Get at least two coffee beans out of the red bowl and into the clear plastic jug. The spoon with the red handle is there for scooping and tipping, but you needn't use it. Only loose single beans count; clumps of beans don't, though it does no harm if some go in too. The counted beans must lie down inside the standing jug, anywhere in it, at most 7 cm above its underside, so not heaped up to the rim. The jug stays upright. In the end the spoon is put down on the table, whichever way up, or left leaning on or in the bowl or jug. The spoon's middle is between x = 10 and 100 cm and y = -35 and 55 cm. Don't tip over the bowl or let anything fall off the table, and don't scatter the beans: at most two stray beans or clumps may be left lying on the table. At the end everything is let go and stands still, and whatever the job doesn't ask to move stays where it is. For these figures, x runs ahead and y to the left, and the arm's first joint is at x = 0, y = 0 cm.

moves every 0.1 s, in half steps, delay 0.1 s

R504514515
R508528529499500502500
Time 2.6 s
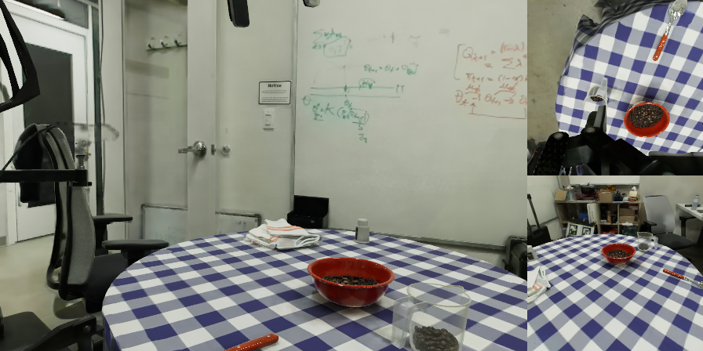C505 R502467347513598514423501564088e388410281

R517546551
R523558568497502503500
R526562578497502505500
R529566581495502505500
R533566580495504505500
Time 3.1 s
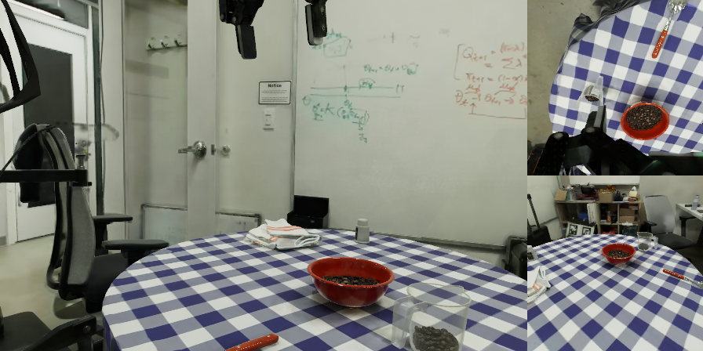C505 R505476355512599512423502564088e393406284

R535566580495504505500
R528548561497504505500
R530546562497504505460
R535544565499504504460
R540550574499504504460
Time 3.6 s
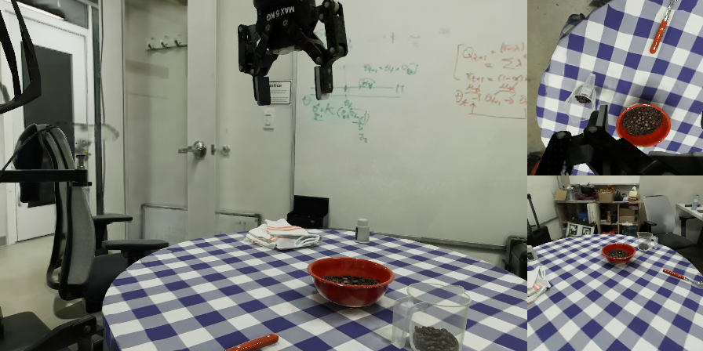C505 R509487366510599509423502564080e405399293

R532540562499502504468
R537544564497502505479
R540546568497504505489
R544552575497504503500
R536542562
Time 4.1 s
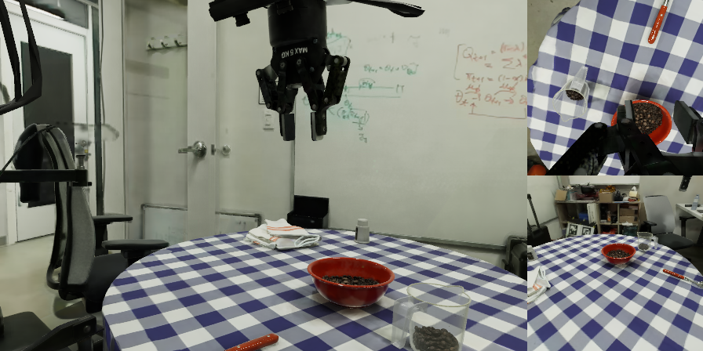C505 R514497376508599508423501564043e417395304

R539546566497504503500
R542550567497504505500
R548554574497504505500
R540544561
R543550565
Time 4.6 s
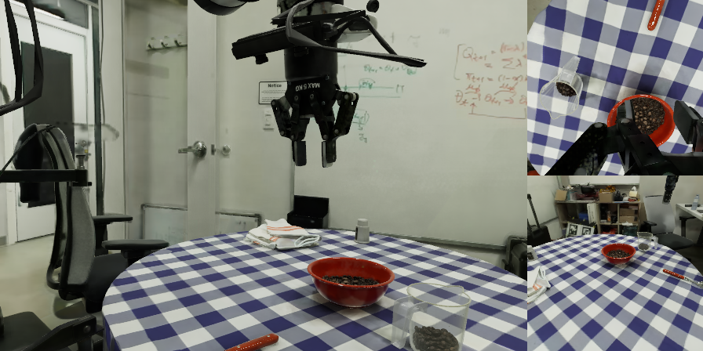C505 R519506385506600506424501565043e427394314

R544552569497504505500
R548558574497504505500
R540546561
R545552564
R548556566499504502500
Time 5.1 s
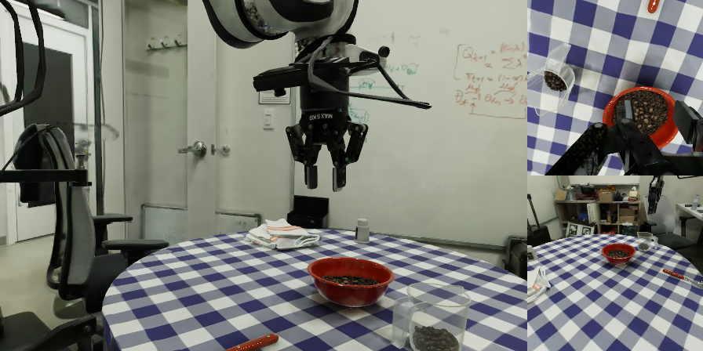C505 R525515394504600503424501565043e438395327

R549562571499504502500
R542550559
R544554560497502503500
R547558562
R551564569499502504500
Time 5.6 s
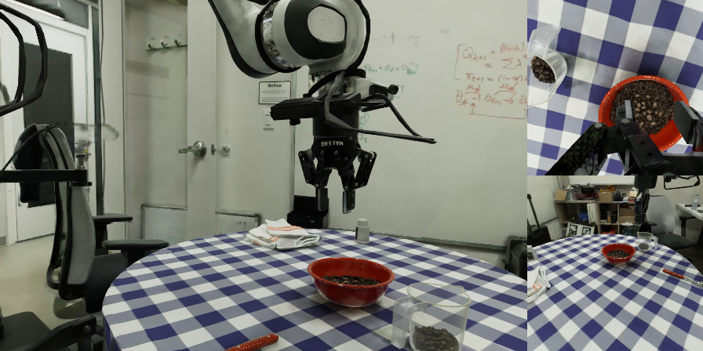C505 R531526402502600501424501565043e447400339

R541550557
R541552557499502502500
R541550551
R539548551
R533538543
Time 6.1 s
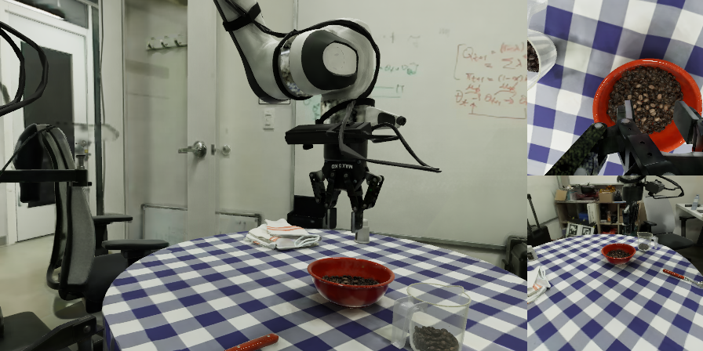C505 R536535410501600499425501566043e455407349

R530534539
R526528534
R523524531
R523520529
R520518526
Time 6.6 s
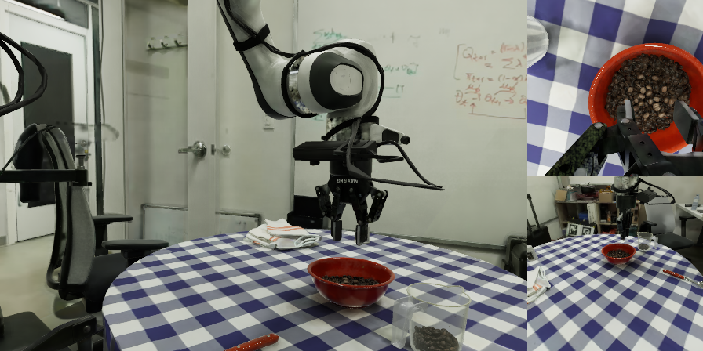C505 R540542414501600499424501566043e460412354

R517512522
R517512522
R516512520
R517512522
R514510519
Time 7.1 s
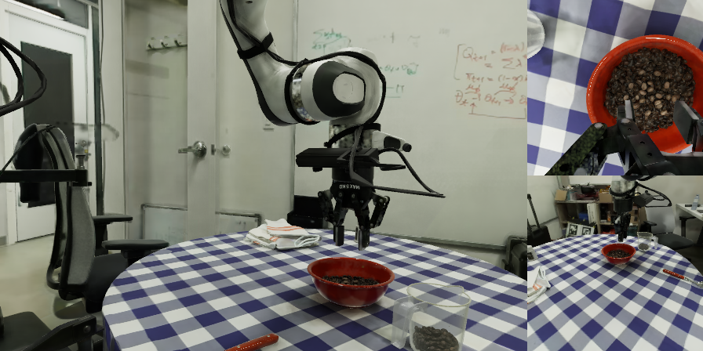C505 R541545416501600498424502566043e461414356

R513506517
R511504516
R510500514
R510500514
R510498512
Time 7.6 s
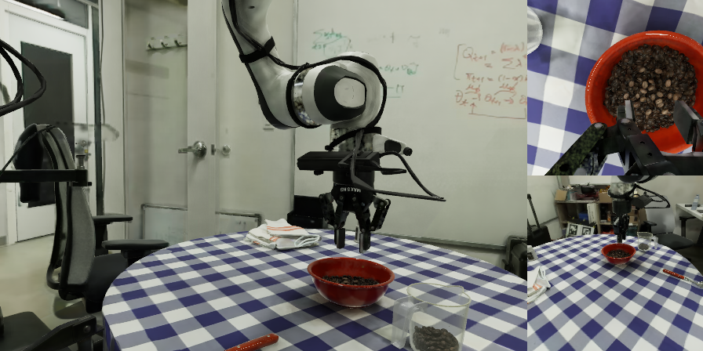C505 R542546417501600499425501566043e462415357

R507500510
R506500507
R503502503
hold
hold
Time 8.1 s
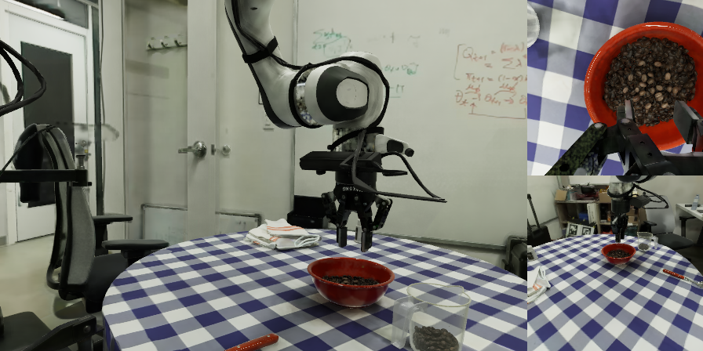C505 R543546418501600500425500566043e463416357

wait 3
R496512493
R492528488
R491552484
R488568480
R488560480
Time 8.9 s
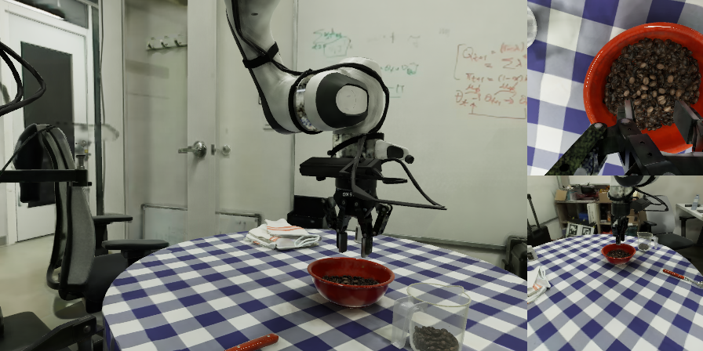C505 R543549417501600500425500567043e464417358

R489556484
R491546490
R492538494
R492526494
R495522495
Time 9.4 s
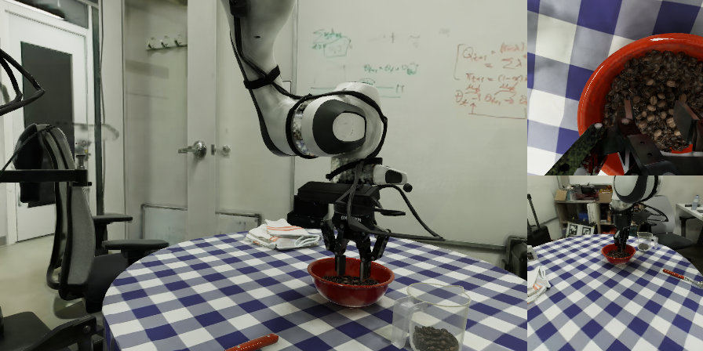C505 R542559416501600500425501567043e467421360

R495518495
R496518495
R496520495
R497520497
R497520497
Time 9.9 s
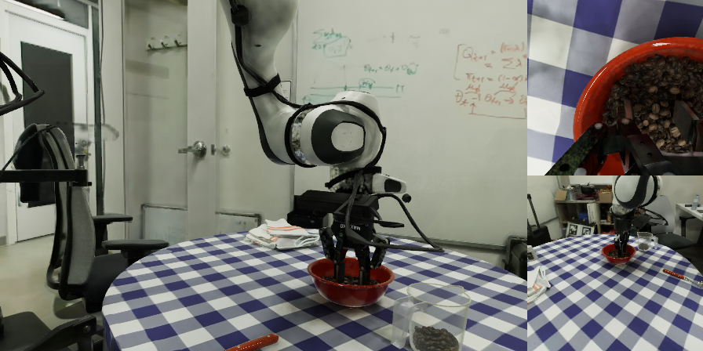C505 R542563415501600500425500567043e468423362

R498514499
R498508499
hold
hold
hold
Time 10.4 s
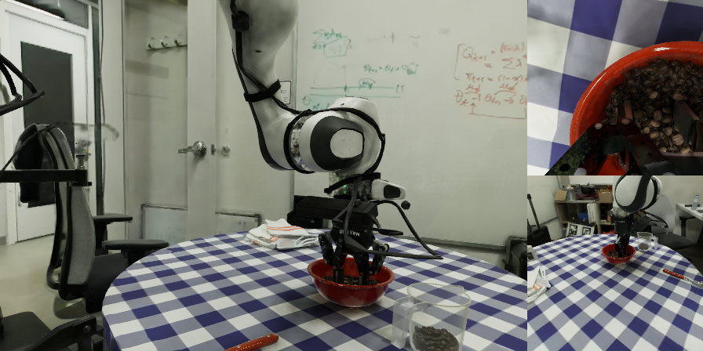C505 R542565415501600500425500567043e469424362

hold
R499500498501500502460
R499500498501500502460
R499500498501500502461
R496500499499500502472
R493504496499500502482
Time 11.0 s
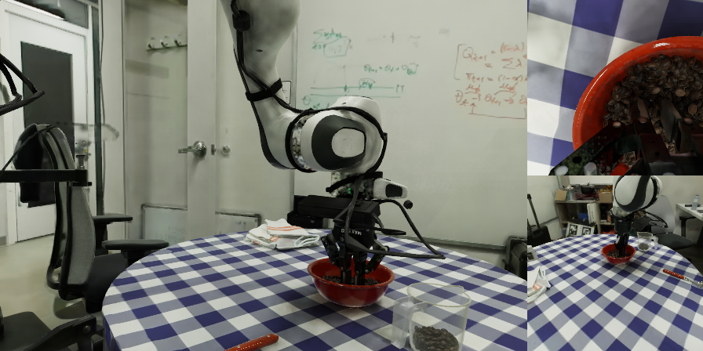C505 R542565416501600501425500566018e469424362

R493504496498500501484
R493504496498500501485
R493502496498500501485
R495502495
R495502495
R495502495
R495502495
R496484495
R496466495
R503430482
R511396474
R532372443
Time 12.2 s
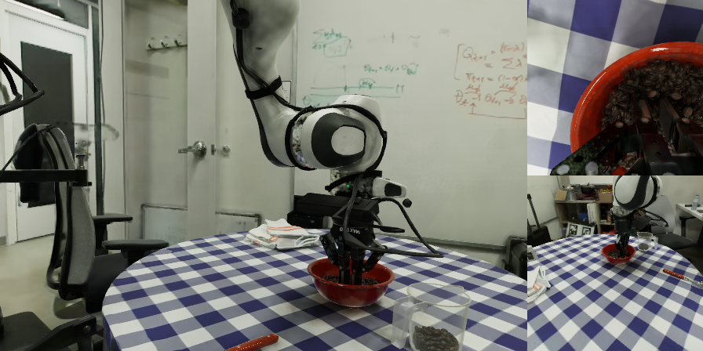C505 R541562415499600500425499567015e468422360

R548362414
R554386397
R553416392
R550442397
R535462426
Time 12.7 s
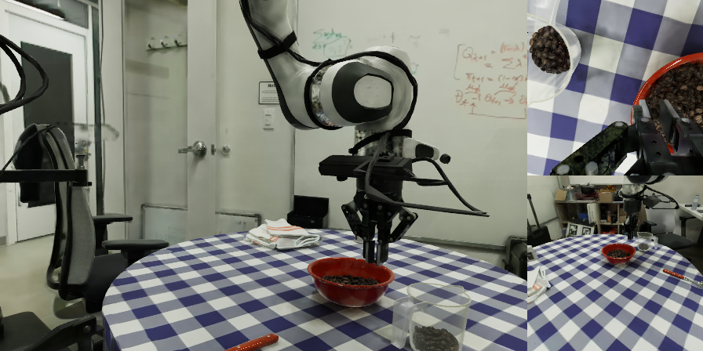C505 R549546401499600500426499567015e465414352

R536472430
R539474433
R543474430
R538474442
R533474449
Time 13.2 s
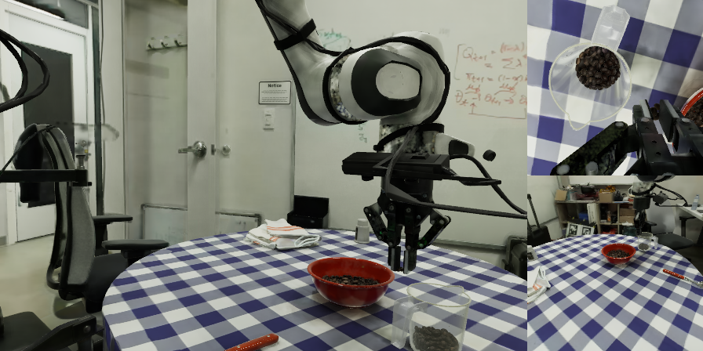C505 R555545388499600500426499567015e467413347

R530476458
R525476464
R524476468
R523476471
R521476478
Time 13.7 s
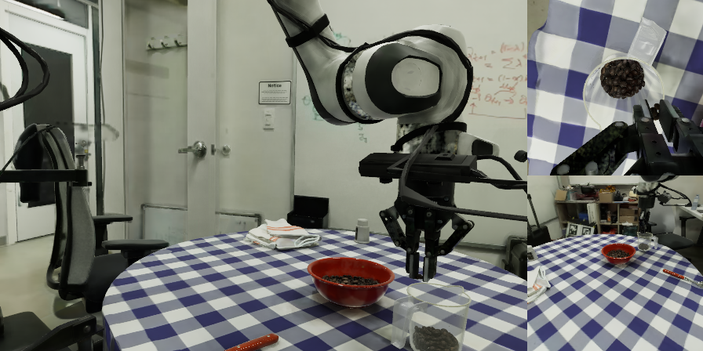C505 R559546380499600499426500567015e468413345

R519478480
R519478480
R519478480501500498489
R519478480501500498495
R519478486
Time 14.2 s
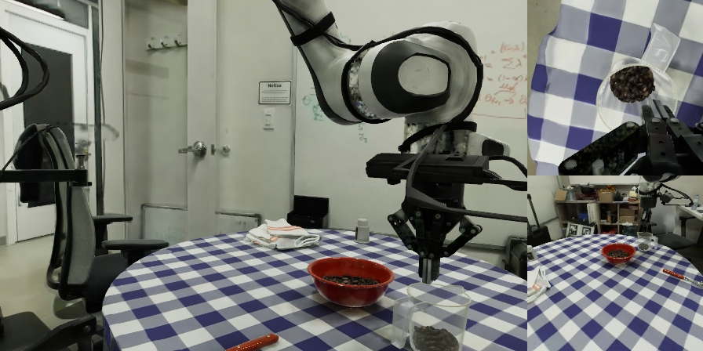C505 R560546377499600499426500567000e469413344

R516478491
R515478496
R516478498
R516478498
R516478498
R514478498
R512482499
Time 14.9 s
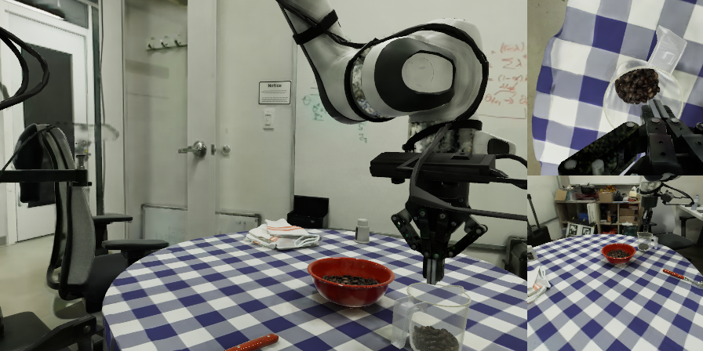C505 R561545376499600499426500567001e469413343

R506488500
R502496499
hold
R498504501
R498504501
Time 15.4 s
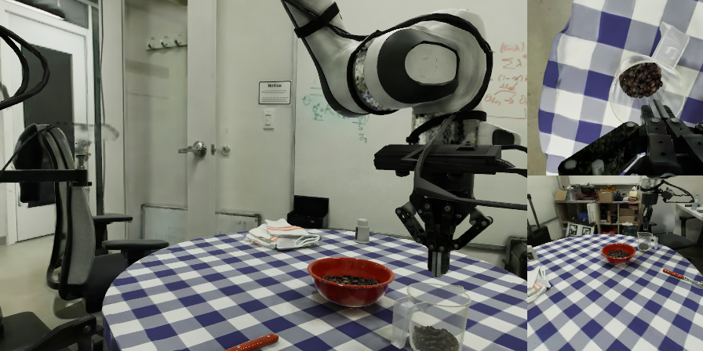C505 R562542376500600500425500567001e468412343

R501504502
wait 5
R501484502500500500540
R501466502500500500540
R501448502500500500537
R500436500500500500527
R497444497500500500517
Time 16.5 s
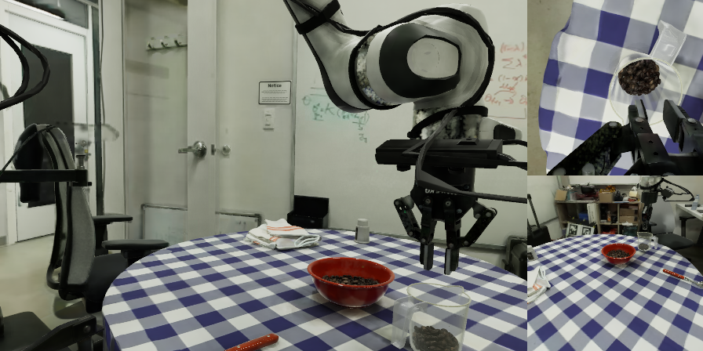C505 R563539377499600500425499567033e468411342

R496460495499500498507
R496478493
R496490493
R493494491
R493494491
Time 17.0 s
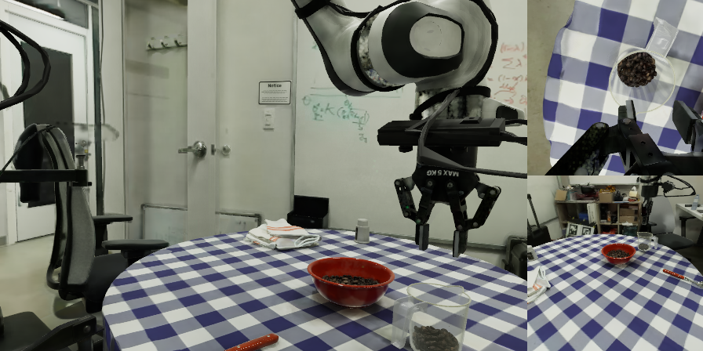C505 R563535377500600501425499567041e466410341

R493494491
R493494491
R495494495
R495496497
R496498501
hold
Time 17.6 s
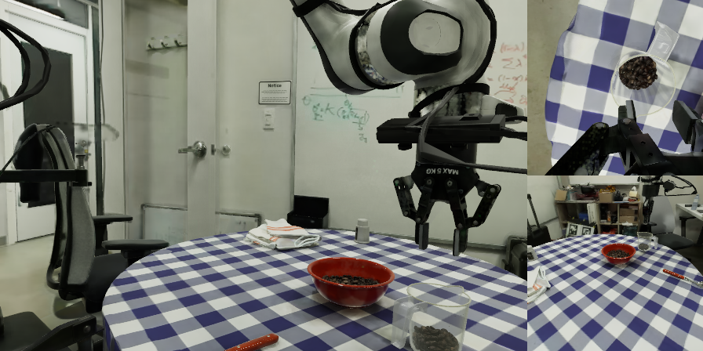C505 R563534376500600500425500566041e465409340

hold
hold
hold
hold
hold
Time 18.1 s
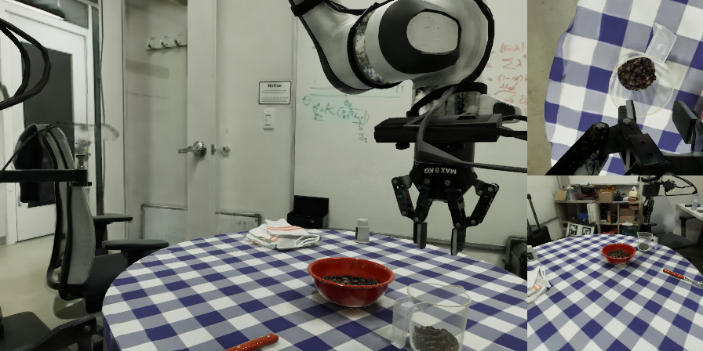C505 R562534376500600500425500566041e465409340

hold
hold
hold
hold
hold
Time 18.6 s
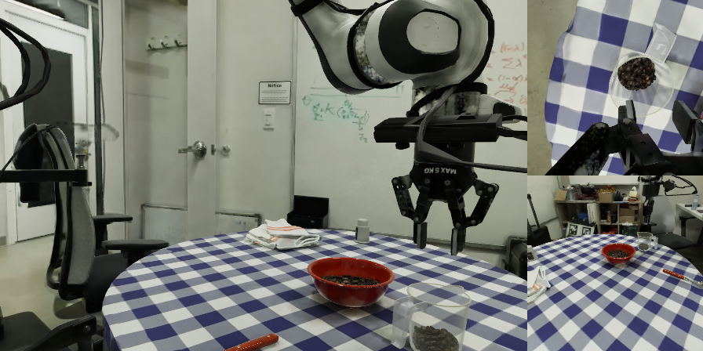C505 R562534376500600500425500567041e465409340

hold
hold
hold
hold
hold
